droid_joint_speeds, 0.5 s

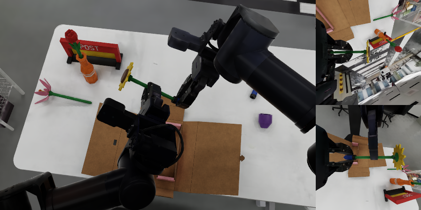R joints -68 -14 74 -65 -11 48 82, 453 -4 195, -37 37 -85, 92 3 -39, 19. L joints -19 24 -64 -111 66 -46 77, 460 88 235, 82 13 -56, 55 -44 71, 10. Camera 141 28 926, 37 4 -93, 12 -99 0

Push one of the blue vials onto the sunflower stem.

[0.00, 0.00, 0.00, 0.00, 0.00, 0.00, 0.00, 1.00, 0.06, -0.11, 0.03, 0.08, -0.06, 0.04, -0.03, 1.00]
